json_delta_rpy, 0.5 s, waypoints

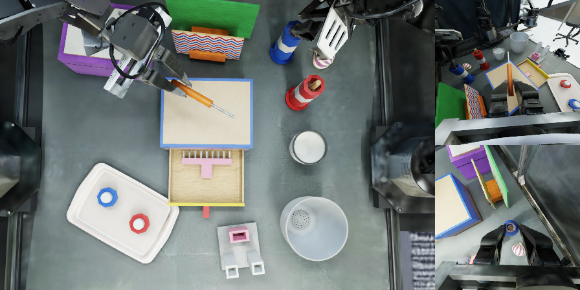R 283 -180 142, 29 51 -81, 87 -49 0, 26. L 140 42 182, -46 -74 -50, -85 53 0, 12. Camera -5 -1 700, 8 -3 -100, 0 -100 3

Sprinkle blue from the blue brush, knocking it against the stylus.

{"right": {"position": {"x": -5.0, "y": -1.0, "z": -8.4}, "rotation": {"roll": -0.8, "pitch": 0.5, "yaw": 0.2}, "grip": 0.00}, "left": {"position": {"x": -0.1, "y": 0.1, "z": -0.1}, "rotation": {"roll": 0.0, "pitch": 0.0, "yaw": -0.1}, "grip": 0.00}}
